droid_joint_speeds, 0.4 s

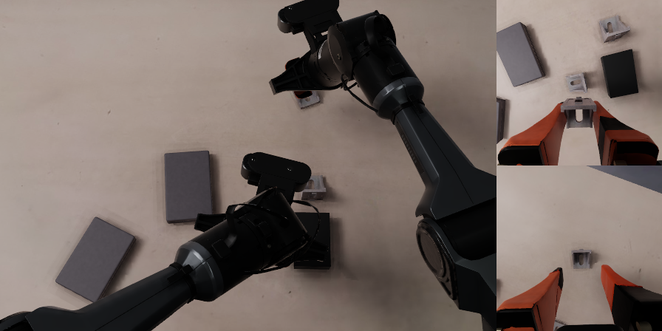R joints 21 137 -120 1 58 -4, 522 -99 90, 32 12 -94, 37 -93 0, 51. L joints -56 113 -85 9 62 -41, 270 -12 96, 20 2 -98, -25 -97 -7, 34. Camera 60 5 899, 37 0 -93, -1 -100 0

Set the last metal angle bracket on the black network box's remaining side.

[0.00, -0.01, 0.01, 0.00, -0.01, 0.00, 0.48, -0.35, 0.06, -0.06, 0.19, -0.05, -0.68, 1.00]
